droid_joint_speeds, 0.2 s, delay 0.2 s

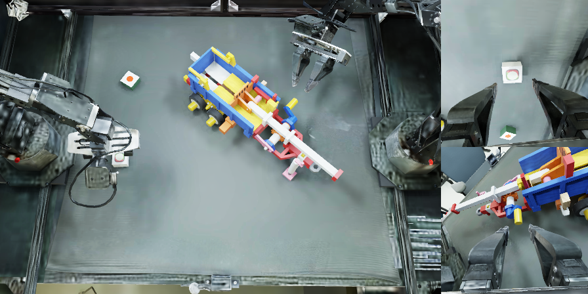R joints -58 15 28 52 90 -113, 130 -187 121, -78 43 -46, 61 68 -40, 29. L joints -10 -17 51 0 56 75, -27 257 64, 0 2 -100, -8 100 2, 52. Camera -362 5 993, 35 0 -93, 1 -100 0

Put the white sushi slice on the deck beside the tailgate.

[0.00, 0.00, 0.00, 0.00, 0.00, 0.00, 0.50, 0.05, 0.07, 0.03, 0.00, -0.10, 0.05, 0.12]
